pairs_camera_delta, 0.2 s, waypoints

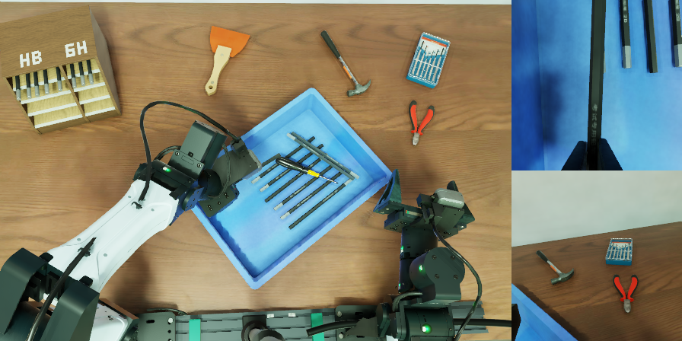R 292 22 750, 16 -89 43, 97 21 7, 99. L -55 30 839, 33 5 94, 54 81 -23, 7. Camera 885, 3 -32 -95

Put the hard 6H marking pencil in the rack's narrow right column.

R: position x=+0 y=+0 z=+0 rotation rx=+0.1 ry=+0.0 rz=+0.0 | L: position x=-20 y=-24 z=-33 rotation rx=-1.2 ry=-3.3 rz=-5.6 grip=-7
